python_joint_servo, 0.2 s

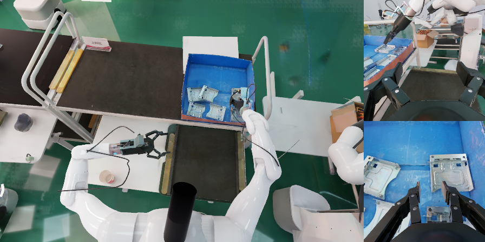R joints 105 -53 -54 58 -127 -64 105, 743 -357 356, 77 -1 -63, -2 -100 -1, 40. L joints -64 35 24 -73 39 81 -7, 389 46 448, 19 -98 -9, -98 -19 -7, 95. Camera 66 -12 1343, 45 0 -89, 3 -100 2
right.servo_j([1.839, -0.933, -0.950, 1.007, -2.217, -1.122, 1.829])
right.gripper.move(0.040)
left.servo_j([-1.116, 0.606, 0.410, -1.279, 0.689, 1.419, -0.117])
left.gripper.move(0.095)

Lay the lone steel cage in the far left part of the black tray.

right.servo_j([1.836, -0.959, -0.949, 0.933, -2.209, -1.089, 1.785])
right.gripper.move(0.036)
